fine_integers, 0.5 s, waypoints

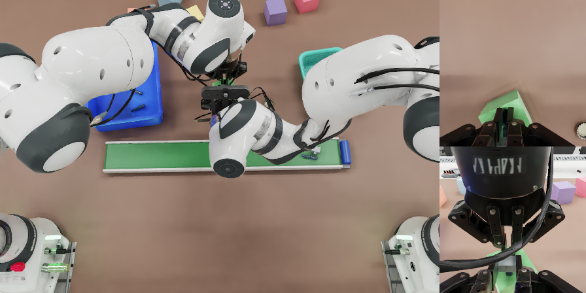R 435 2 86, 85 3 -52, 4 -100 0, 23. L 477 2 70, 6 1 -100, 3 -100 0, 8. Camera -86 0 1038, 34 2 -94, 0 -100 -2
43461,241,8631,-27283,-505,-15233,2291,47679,242,6999,-31343,-460,-927,770

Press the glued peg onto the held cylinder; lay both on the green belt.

43264,145,7948,-27369,-472,-15096,0,47496,241,6500,-31348,-534,-748,41
